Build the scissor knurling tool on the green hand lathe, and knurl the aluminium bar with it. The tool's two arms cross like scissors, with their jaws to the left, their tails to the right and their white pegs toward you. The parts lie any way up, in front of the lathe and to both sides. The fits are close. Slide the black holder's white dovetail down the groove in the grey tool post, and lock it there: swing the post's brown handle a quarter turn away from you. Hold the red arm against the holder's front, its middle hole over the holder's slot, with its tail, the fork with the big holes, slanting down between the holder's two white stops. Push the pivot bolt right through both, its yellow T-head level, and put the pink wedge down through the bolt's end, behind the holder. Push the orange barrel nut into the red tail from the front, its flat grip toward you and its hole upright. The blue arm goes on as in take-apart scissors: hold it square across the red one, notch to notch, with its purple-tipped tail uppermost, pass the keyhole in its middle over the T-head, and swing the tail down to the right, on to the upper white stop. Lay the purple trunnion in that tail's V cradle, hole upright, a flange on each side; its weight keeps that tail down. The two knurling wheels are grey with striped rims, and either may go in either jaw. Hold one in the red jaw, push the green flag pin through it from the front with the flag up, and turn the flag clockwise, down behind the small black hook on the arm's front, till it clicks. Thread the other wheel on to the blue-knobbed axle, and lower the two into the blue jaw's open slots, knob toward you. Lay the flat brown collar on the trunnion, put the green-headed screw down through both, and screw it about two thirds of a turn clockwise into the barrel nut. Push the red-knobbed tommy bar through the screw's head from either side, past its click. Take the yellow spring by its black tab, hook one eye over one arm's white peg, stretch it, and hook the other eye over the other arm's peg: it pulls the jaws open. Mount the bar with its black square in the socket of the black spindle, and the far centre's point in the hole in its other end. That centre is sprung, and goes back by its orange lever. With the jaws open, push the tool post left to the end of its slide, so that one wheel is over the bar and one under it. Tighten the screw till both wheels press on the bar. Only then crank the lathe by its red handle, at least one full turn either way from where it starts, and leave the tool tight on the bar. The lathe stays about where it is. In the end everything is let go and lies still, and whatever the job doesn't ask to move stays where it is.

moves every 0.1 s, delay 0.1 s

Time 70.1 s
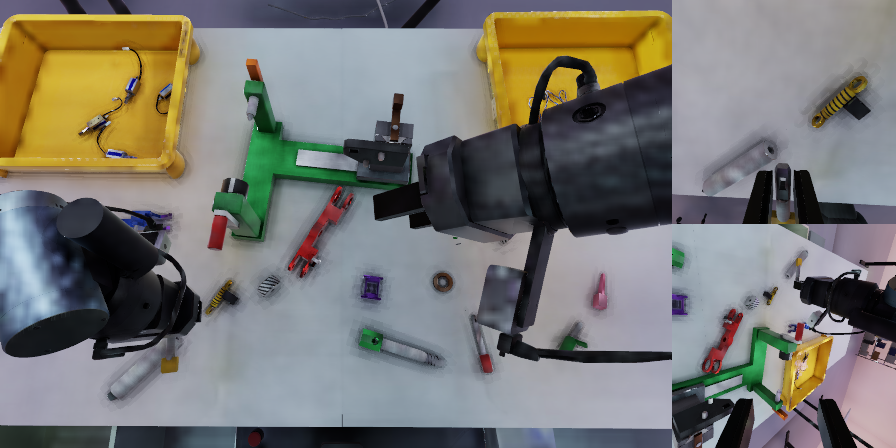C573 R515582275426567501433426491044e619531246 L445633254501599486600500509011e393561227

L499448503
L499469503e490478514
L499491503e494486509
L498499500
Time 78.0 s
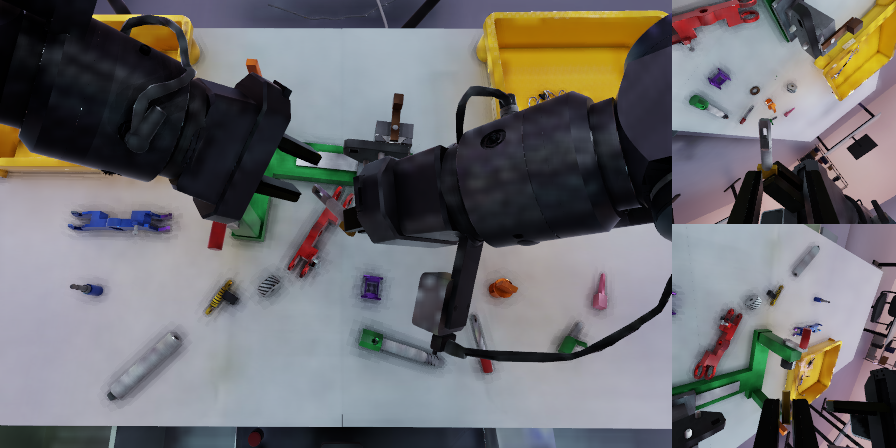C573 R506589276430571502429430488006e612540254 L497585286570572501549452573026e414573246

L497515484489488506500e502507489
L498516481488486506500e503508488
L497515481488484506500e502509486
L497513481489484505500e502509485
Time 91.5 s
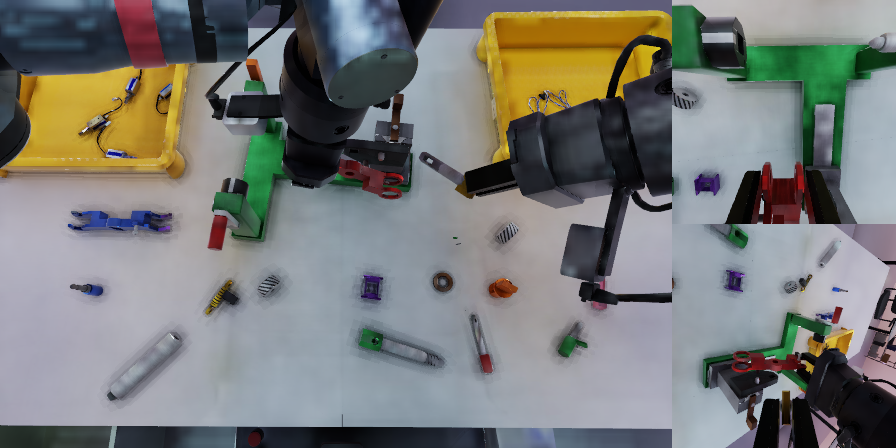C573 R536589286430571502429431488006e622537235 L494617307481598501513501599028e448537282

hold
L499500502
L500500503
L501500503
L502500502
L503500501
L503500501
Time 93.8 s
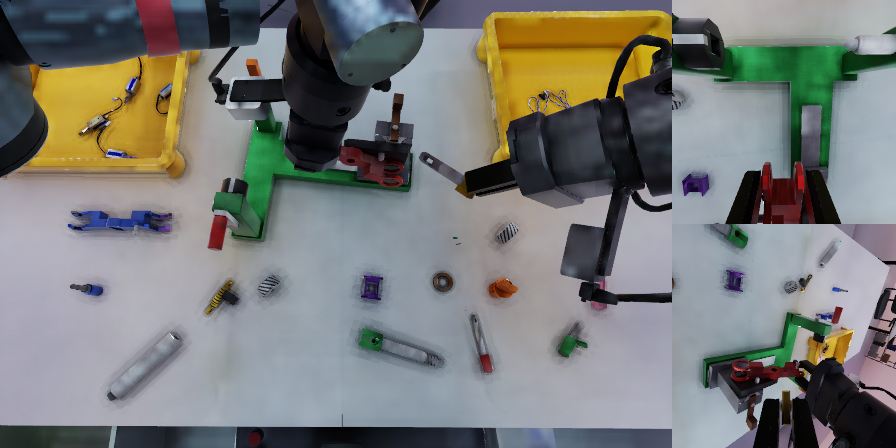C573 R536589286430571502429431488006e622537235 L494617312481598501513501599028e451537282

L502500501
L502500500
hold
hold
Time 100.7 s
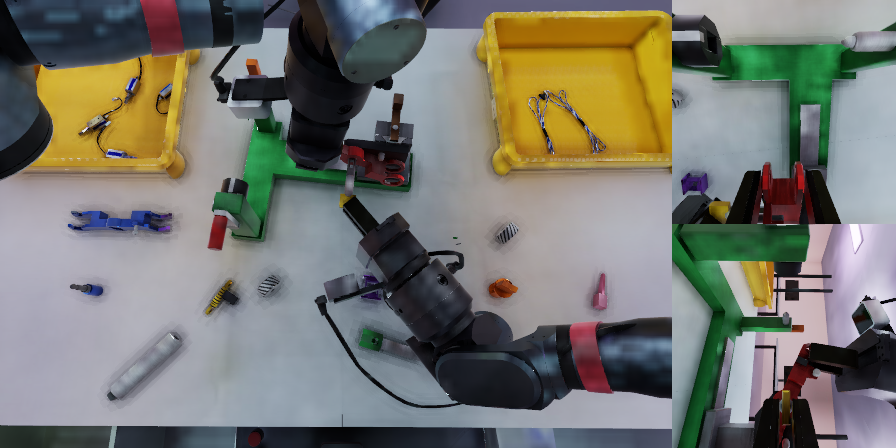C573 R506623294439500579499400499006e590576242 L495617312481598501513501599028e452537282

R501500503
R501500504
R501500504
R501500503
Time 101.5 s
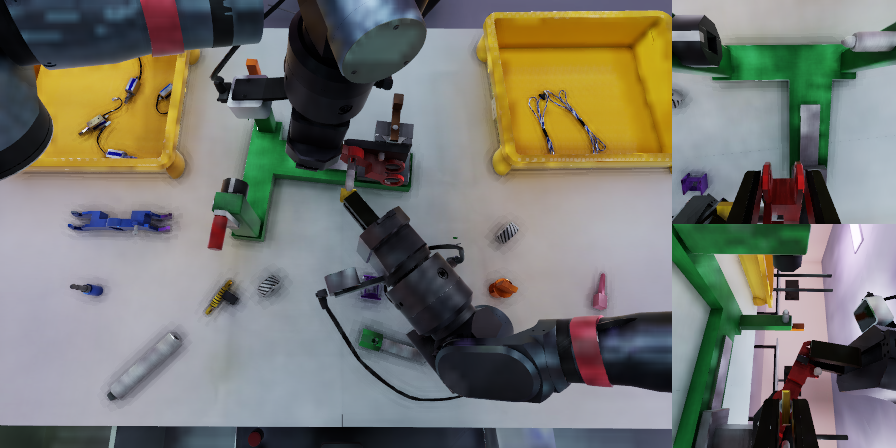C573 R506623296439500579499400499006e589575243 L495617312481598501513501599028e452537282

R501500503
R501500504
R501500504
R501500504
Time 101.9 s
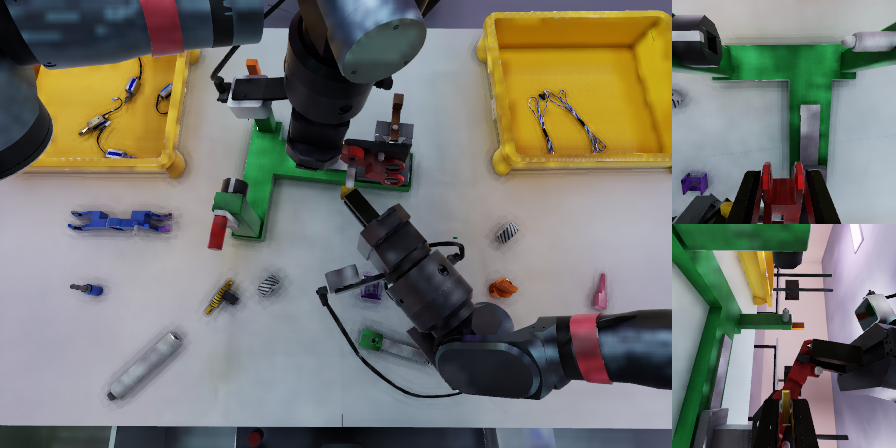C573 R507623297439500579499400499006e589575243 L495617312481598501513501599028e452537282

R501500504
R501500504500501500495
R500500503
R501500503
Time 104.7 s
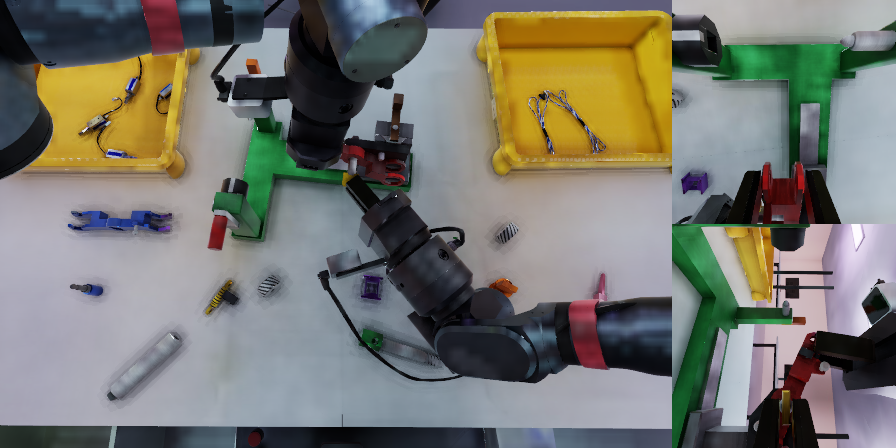C573 R507623302439500579499400499006e589575245 L495617312481598501513501599028e452537282

R500500503
R500500503
R500500502
R500500502
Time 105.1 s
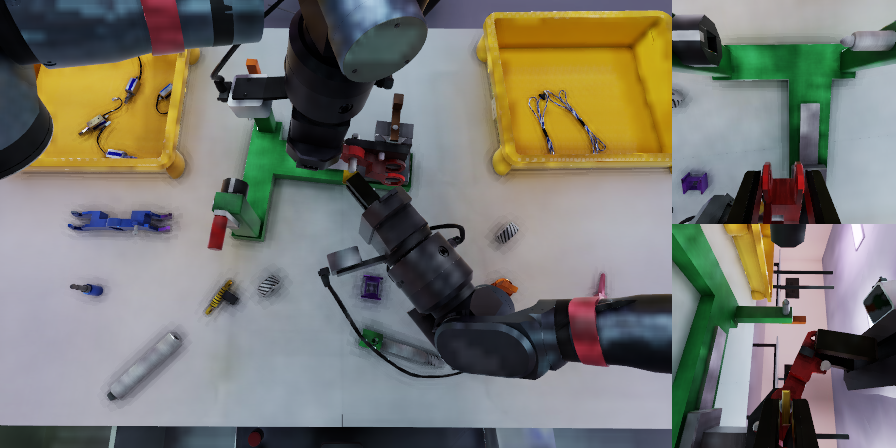C573 R507623303439500579499400499006e589574245 L495617312482598501513501599028e452537282

R500500503
R500500503
R500500502
R500500502
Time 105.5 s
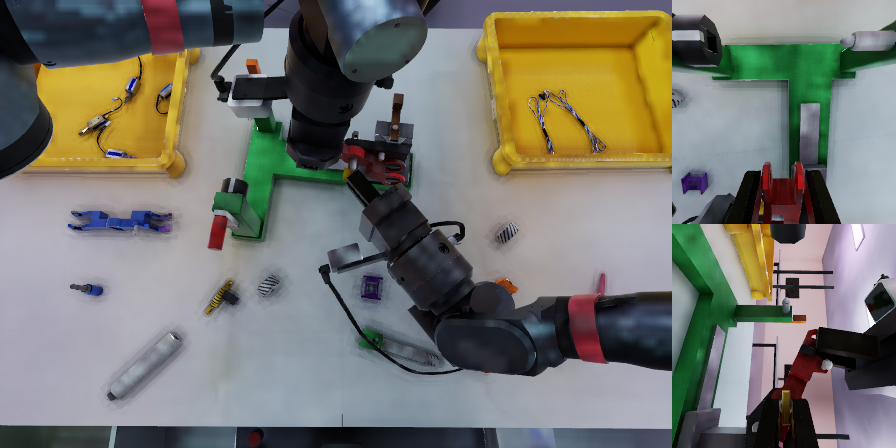C573 R507623304439500579499400499006e588574246 L495617312482598501513501599028e452537282

R500500503
R500500503 L500501500499501500490
R500500500 L500500500500500500490
hold
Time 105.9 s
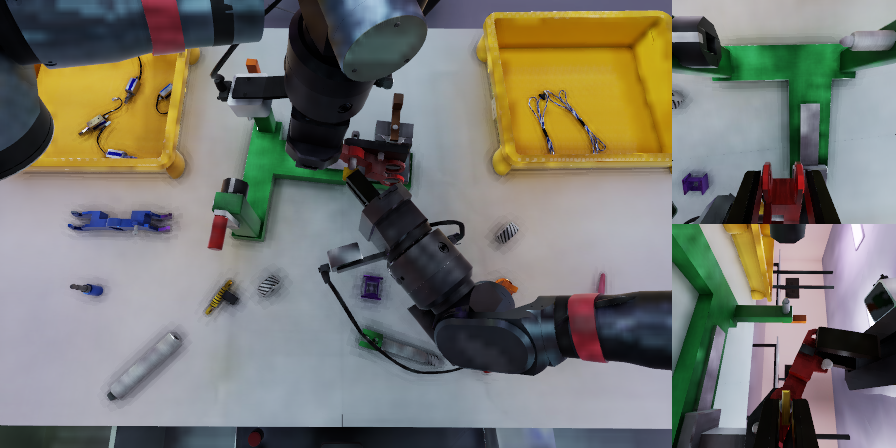C573 R507623304439500579499400499006e588574246 L495617312481598501513502599028e452537282

hold
hold
hold
L500500500500501500516
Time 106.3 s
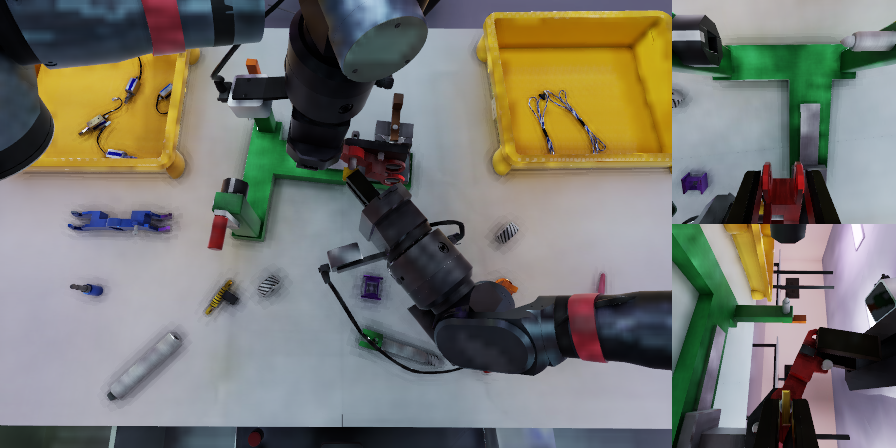C573 R507623304439500579499400499006e588574246 L495617312481598501513501599028e452537282

L500500500500501500516
L500500500500500500513
hold
hold
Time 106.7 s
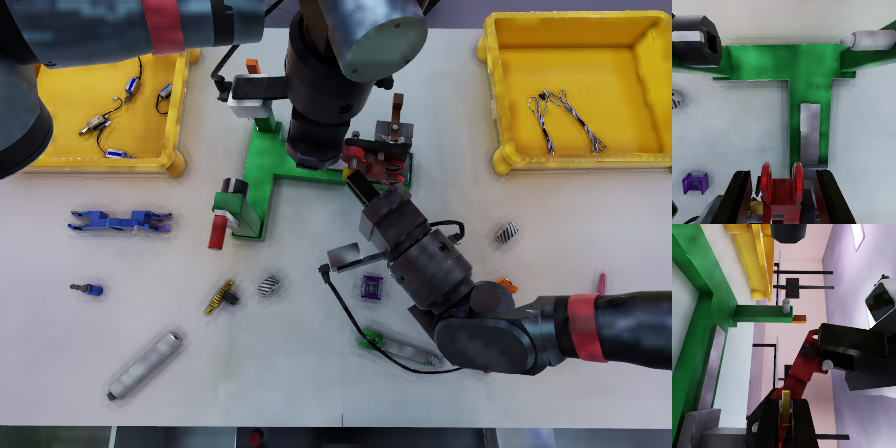C573 R507623304439500579499400499006e588574246 L495617312481598501514501599043e452536283

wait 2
L501477500
L503453500
L505465503
L502490502
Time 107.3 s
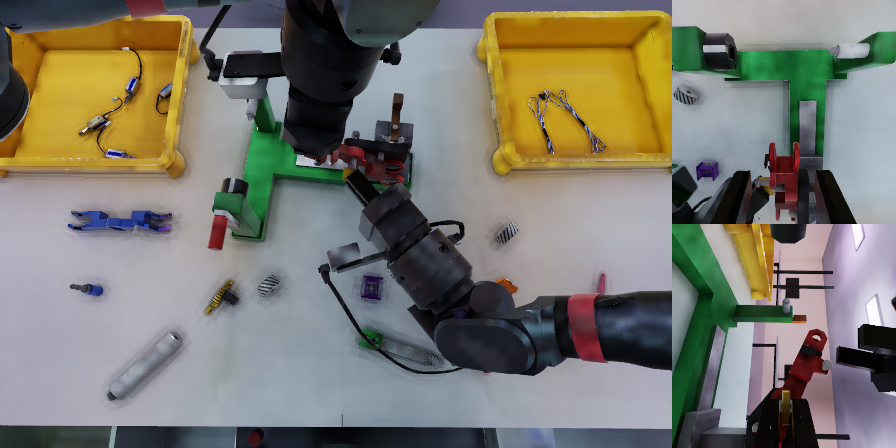C573 R507623304439500579499400499006e588574246 L495607312481598501513501599043e451532283

hold
hold
R500500500500500500516
R500500500500500500516
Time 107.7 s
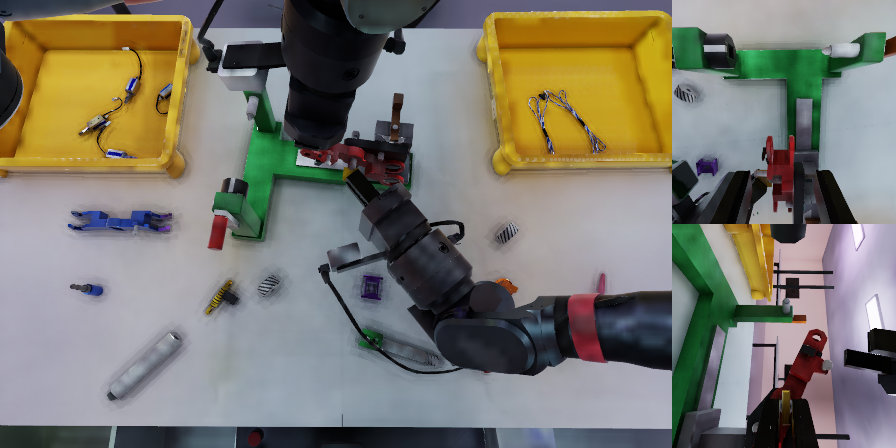C573 R507623304439500580499400499007e588574246 L496605312482598502513501599043e451531284

R500500500500500500512
hold
hold
hold
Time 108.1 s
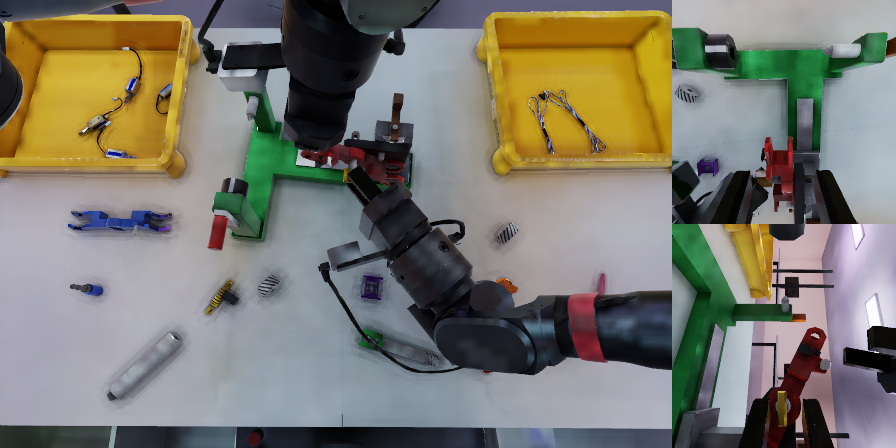C573 R508623305440500580499400499021e589574246 L496605312481598501513501599043e451531284

hold
R501501497
R503501495
R504500494
R503499495
R503500496
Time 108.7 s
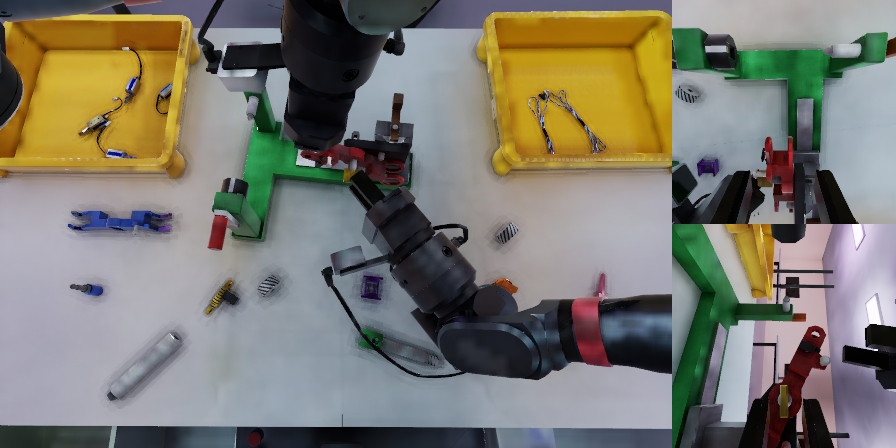C573 R509623303440500580499400499021e589574245 L496605312481598501514501599043e451531284

R503500496
R502500496
R502499497
R502499497
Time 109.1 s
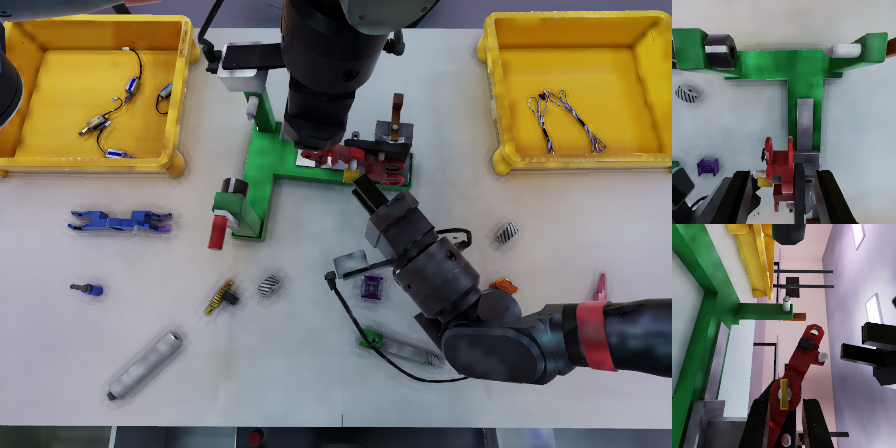C573 R510623302440500580499400499021e590574245 L496605312481598501514501599043e451531284

R502500497
R501500497
R501500497
R502500497
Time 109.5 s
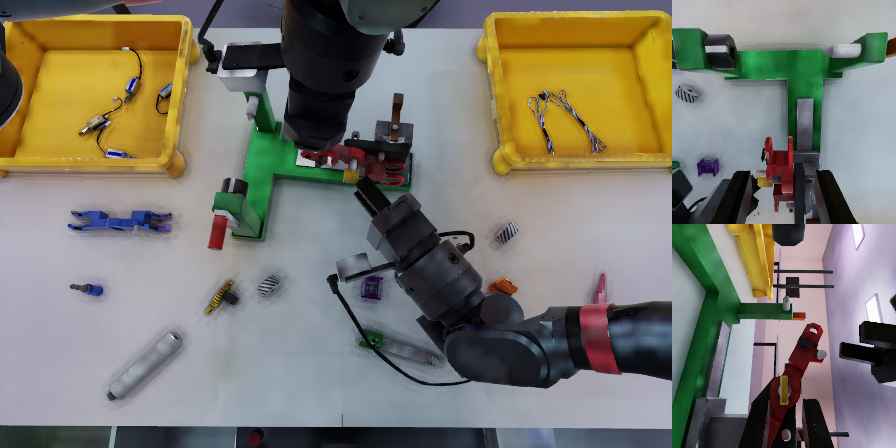C573 R510623301440500580499400499021e591574244 L496605312481598501514501599043e451531284

R502500498
R501499498
R501499497
R502500497
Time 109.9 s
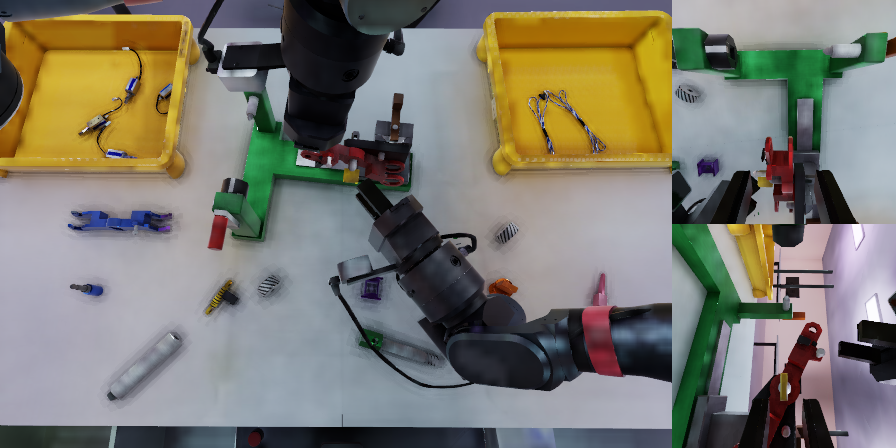C573 R511623300440500580499400499021e591574244 L496605312481598501514501599043e451531284

R502500498
R501499498
R501499497
R501500498
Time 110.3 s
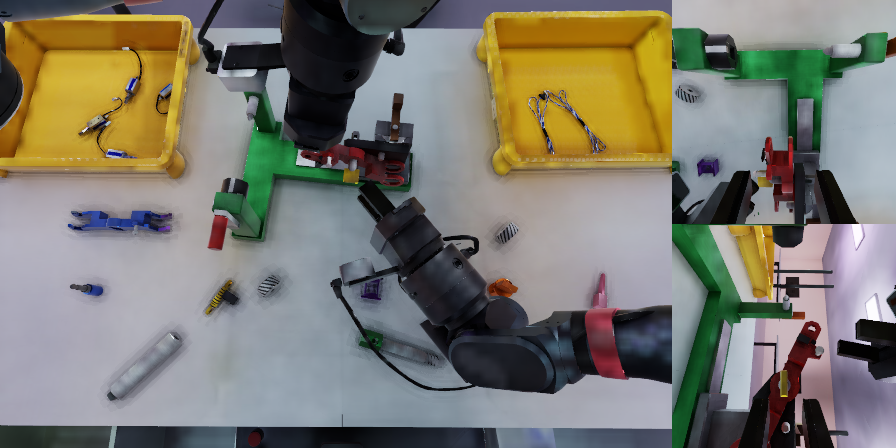C573 R512623299440500580499400499021e592574243 L496605312481598501514501599043e451531284

hold
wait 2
R503501499498501502500e502500497
R513506496492505505500e507501490
R525512491484511509500e514501479
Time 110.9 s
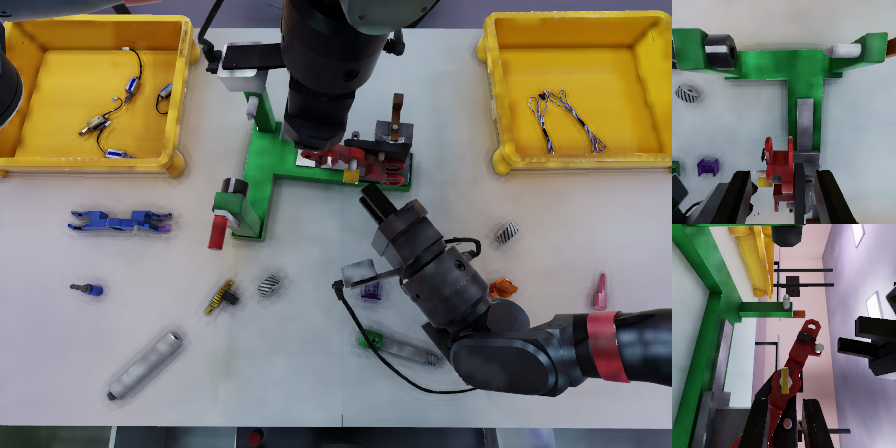C573 R513623299441501581501400502021e593574241 L496605312481598501514501599043e451531284

R537518485477517514500e519501469
R546520478473521517500e522499460
R553521471471524519500e525495454
R556520465471527521500e525490451
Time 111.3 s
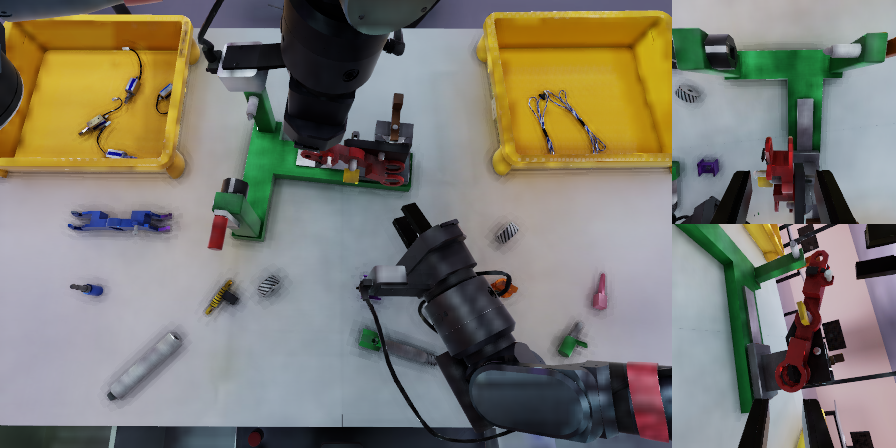C573 R529630292461520590528409532021e601573228 L496605312481598501514501599043e451531284

R556517460472528521500e524484450
R553512456473527521500e523478451
R548506455476526520500e521474455
R540501458480524518500e517473460
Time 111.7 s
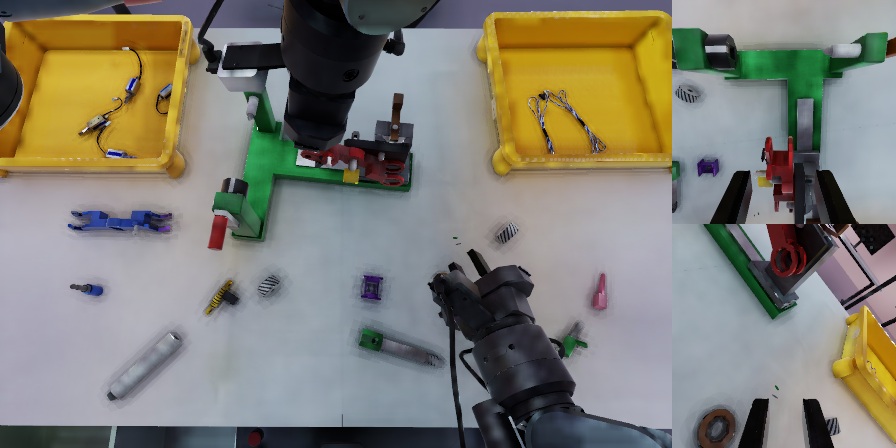C573 R552636275487549586569442544021e610566209 L496605312481598501514501599043e451531284

R531497462483520515500e513473467
R524495468486516512500e510475474
R516495476490512509500e507481482
R508496486495507505500e503489490
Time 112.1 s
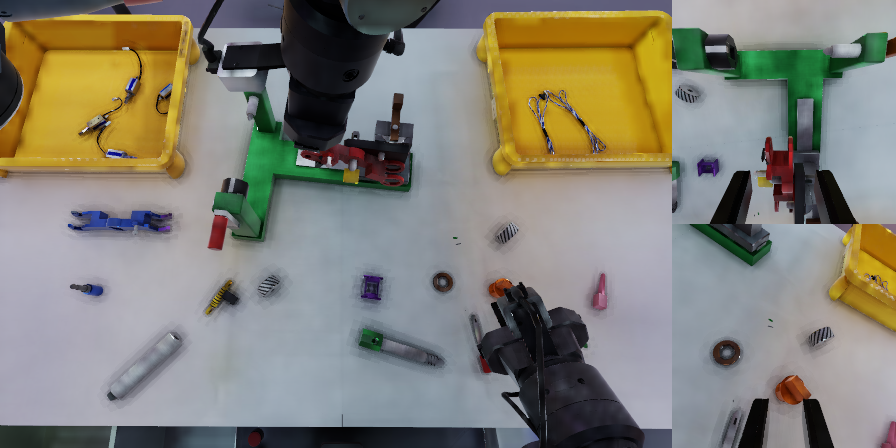C573 R565635259498568574590469531021e616556196 L496605312481598501514501599043e451531284

R503498495498503502500e501496496
hold
hold
hold
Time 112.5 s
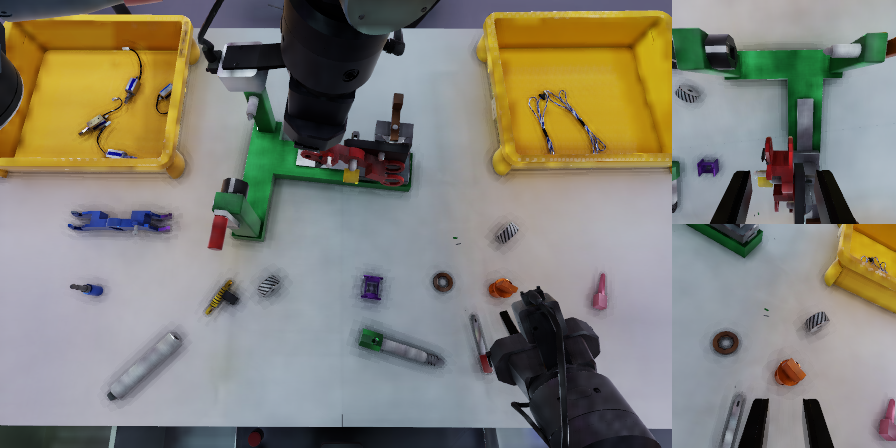C573 R566635258498569573591471529021e617553193 L496605312481598501514501599043e451531284

hold
R505503500499502501500e500499498
R520509500496509504500e501496496
R539515499493518507500e502491493
R553517498492525508500e503488492
R561515497492529510500e504486491
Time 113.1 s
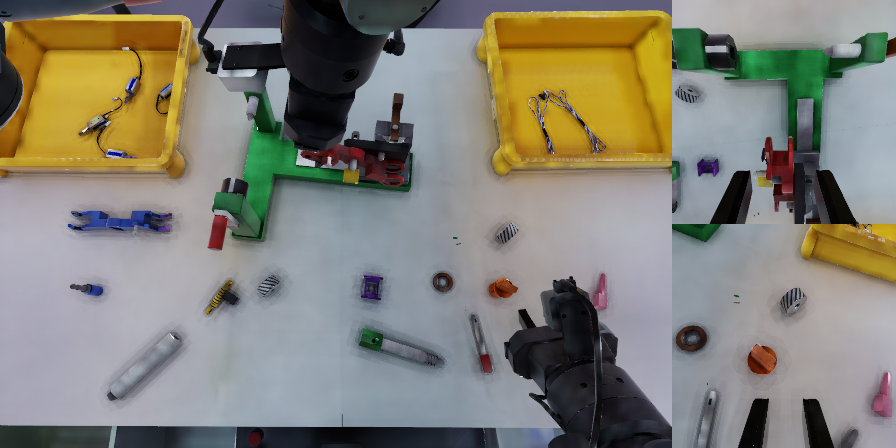C573 R580640258508575565598483507021e617550191 L496605312481598501514501599043e451531284

R562510497494530511500e504484491
R557504497496529509500e503485492
R545500497498523507500e502488494
R528499499500514505500e502492496
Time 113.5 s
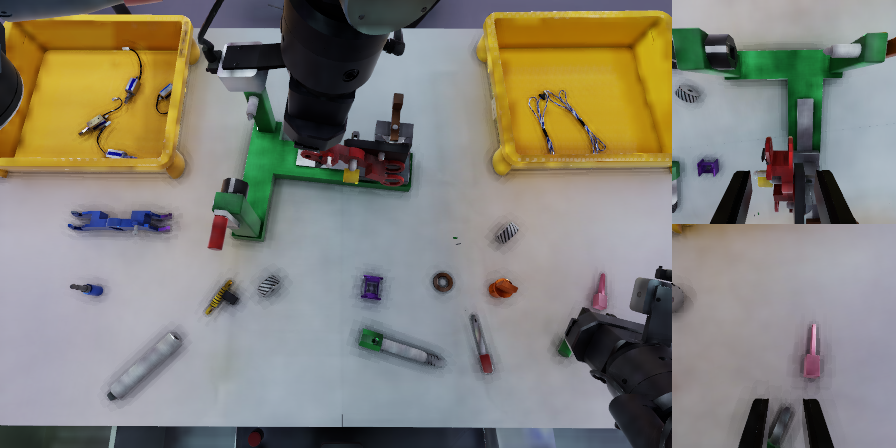C573 R600643257520581555596496471021e619545188 L496605312481598501514501599043e451531284

R512500499500505502500e501497498
R502500500
hold
hold
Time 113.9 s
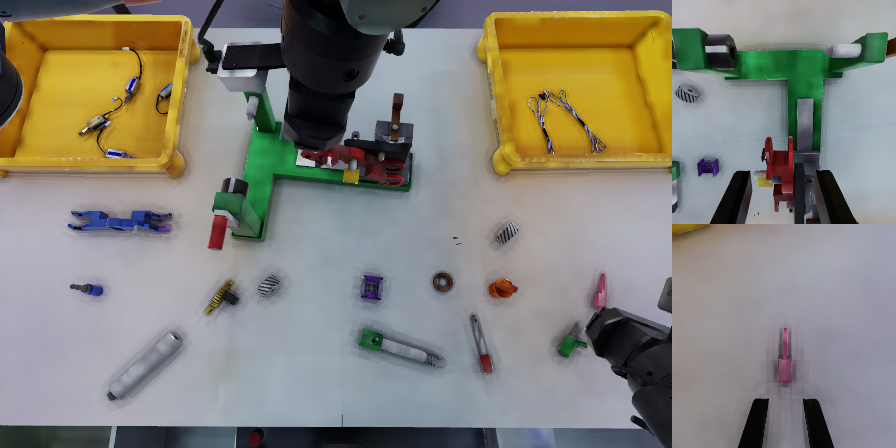C573 R605642256522582553593499463021e619543188 L496605312481598501514501599043e451531284

hold
R501504502500501500509
R502507504500501500509
R501508505499501500505
R500507505
R500505505
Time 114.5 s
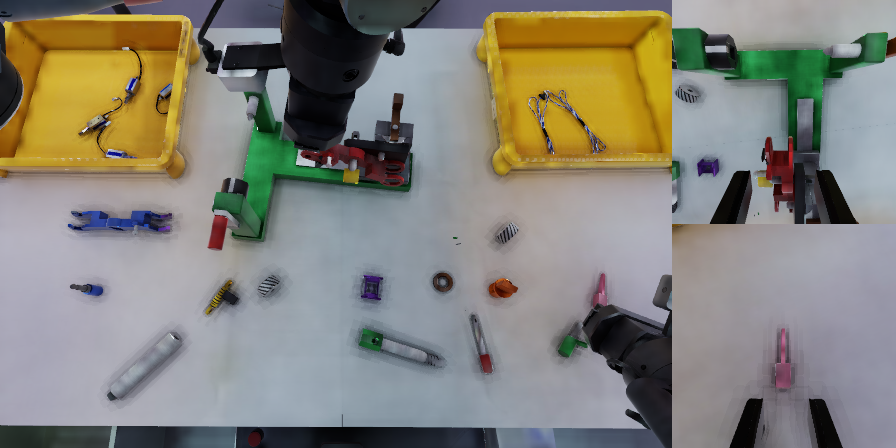C573 R606645257523583552593498462029e619545189 L496605312481598501514501599043e451531284

R500505504
R500505503
R500505503
R500504503
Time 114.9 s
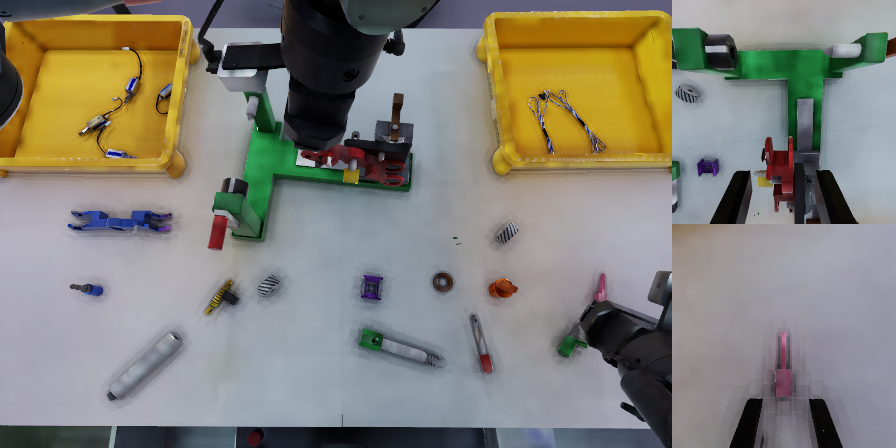C573 R606647259523583552593498462029e618547190 L496605312481598501514501599043e451531284

R500504503
R500504503
R500503503
R500503502
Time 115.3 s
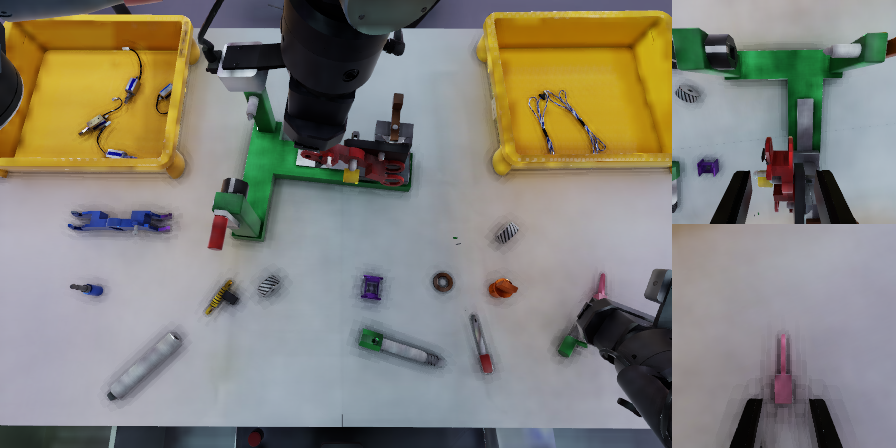C573 R607648260523583552593498462029e618548190 L496605312481598501514501599043e451531284

R499503502
R499502502
R500502502
R500503502
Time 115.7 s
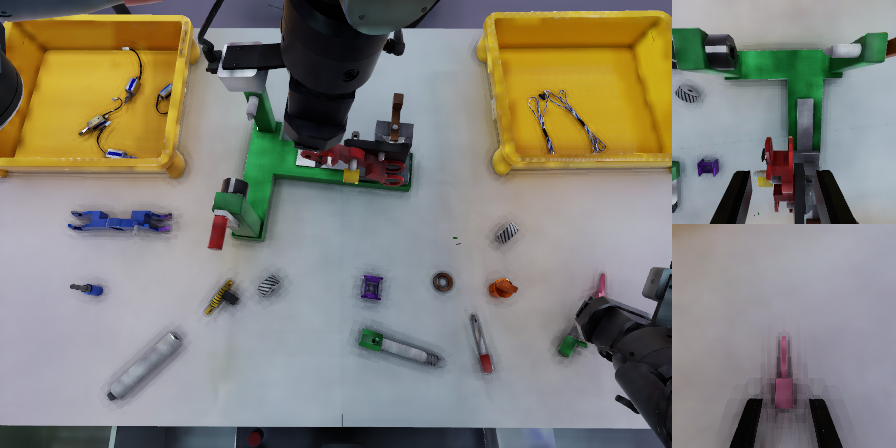C573 R607649260523582552593498462029e618549191 L496605312481598501514501599043e451531284

R499503502
R499502502
R500502502
R500502502
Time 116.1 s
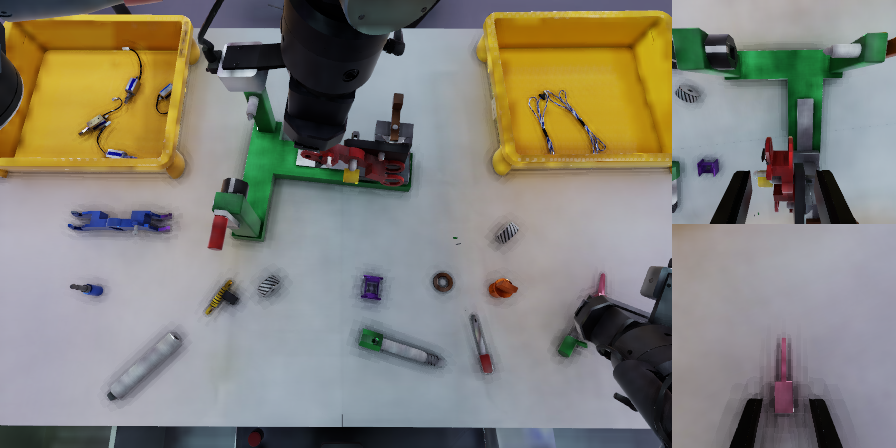C573 R607650261523583552593498462029e617550191 L496605312481598501514501599043e451531284

R499503502
R499503502
R499502502
hold
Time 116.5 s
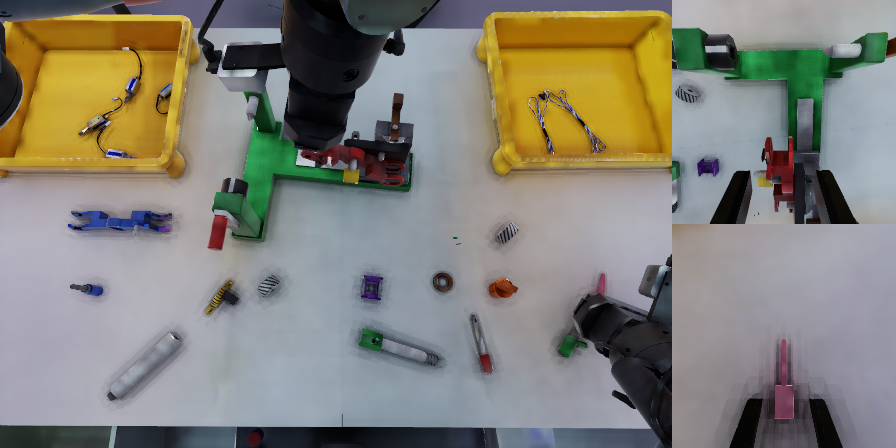C573 R607651261523582552593498462029e617551192 L496605312481598501514501599043e451531284

hold
hold
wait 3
R500500500500500500470
R500500500500500500470
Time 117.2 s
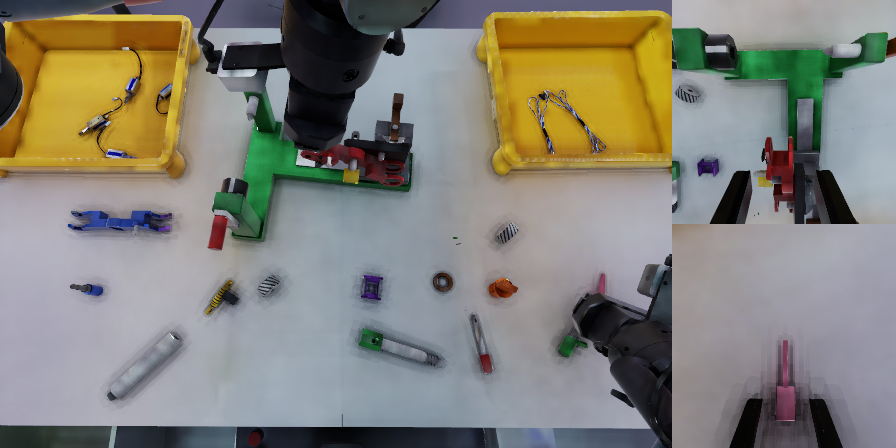C573 R607651262523583552593498462015e617551192 L496605312481598501514501599043e451531284

R500500500500500500485
R500500500500500500487
R500500500500500500487
R500500500500500500487
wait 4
L499501498498497498500e496502500
L497503493494487492500e484506499
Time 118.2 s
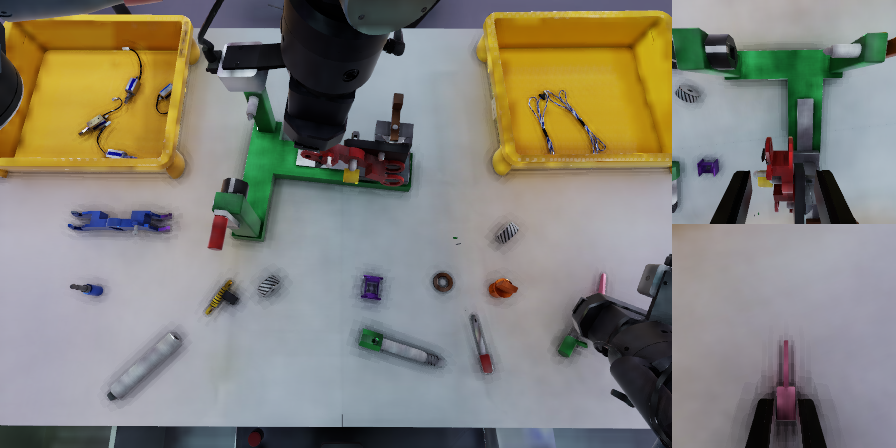C573 R607651262523583552593498462014e617551192 L496606312482598500513502599043e449531283

L493504488488473486500e469512497
L487501487483462481500e455516493
L483495491481454479500e445518487
L475486499479448479500e439516480
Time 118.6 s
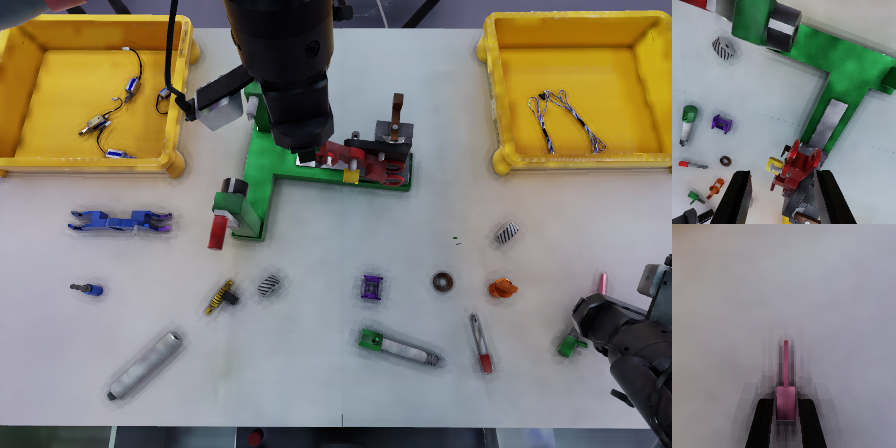C573 R607651262523583552593498462014e617551192 L492605307515596476464528589043e433537280

L467477507478446479500e437513473
L458470516479447481500e438507467
L452465520481450483500e444501464
L450463520484456486500e452496464
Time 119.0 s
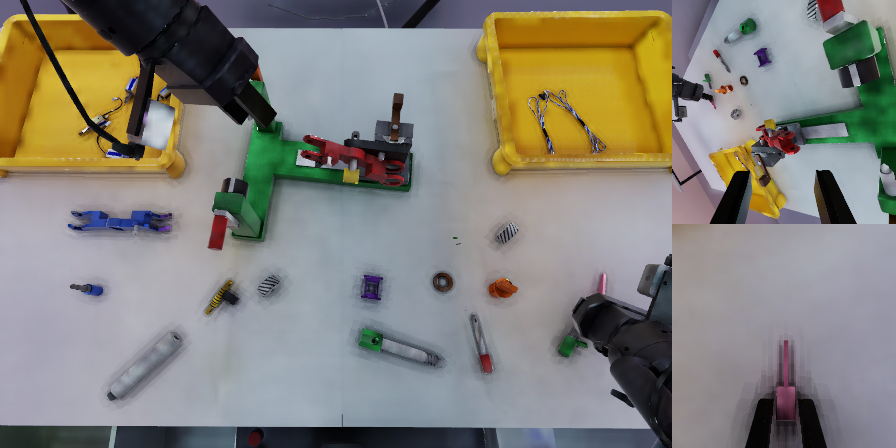C573 R607651262523583552593498462014e617551192 L479595310557579476430562536043e411540270

L453465517487465489500e463492468
L464472512491475492500e474491476
L478483507495485496500e485494486
L492494502498495498500e495498495
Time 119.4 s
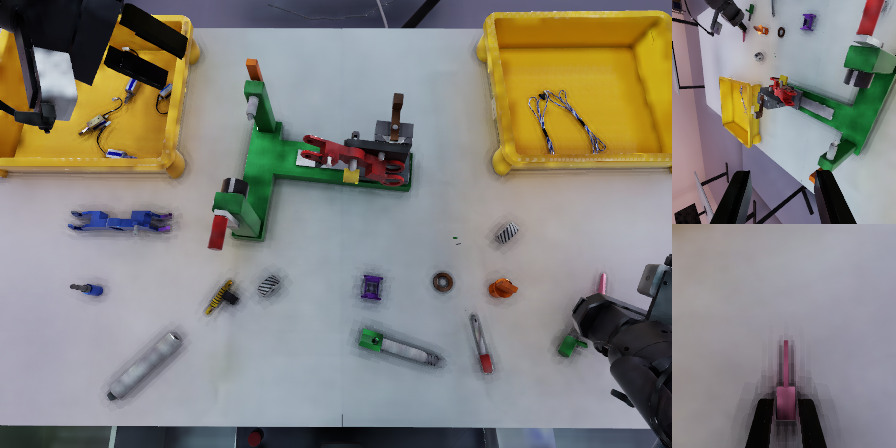C573 R607651262523583552593498462014e617551192 L461581317575566496434574490043e397538258

L499498501
hold
hold
hold
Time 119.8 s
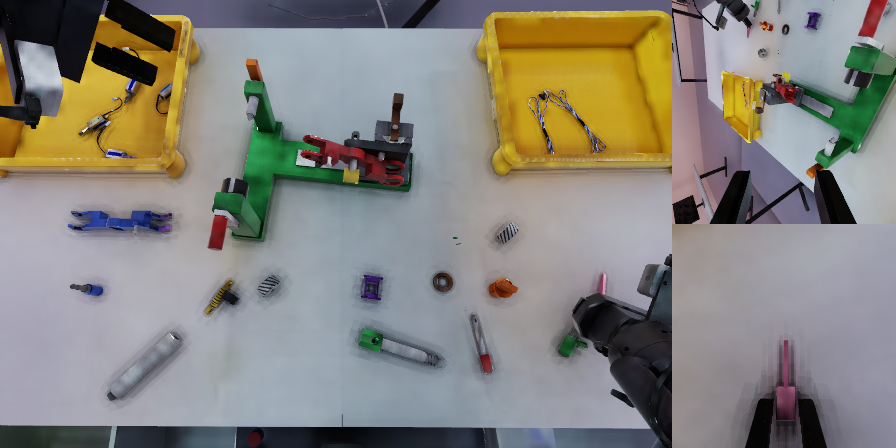C573 R607651262523583552593498462014e617551192 L461581317576565496435575489043e396537257

hold
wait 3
R499500501e500500501
R496498507500498500490e501501504
R490496515501495499490e501504508
